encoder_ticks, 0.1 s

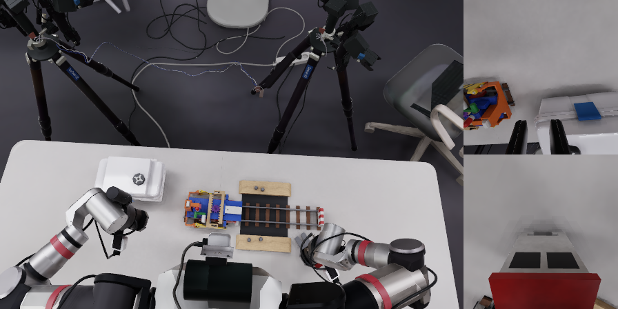R joints -47 -73 87 -106 136 -41 -55, 190 -315 39, 0 0 -100, -54 84 0, 46. L joints -8 66 -7 -127 60 82 -117, 252 305 208, 7 -9 -99, 21 98 -7, 21. Camera 46 -34 1358, 37 2 -93, 5 -100 -1
1516,1218,3043,844,3590,1578,1422,46,1959,2798,1972,602,2731,2980,718,21

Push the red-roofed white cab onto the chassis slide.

1502,1180,3036,785,3584,1553,1432,0,1738,2742,1777,658,2688,3038,908,35
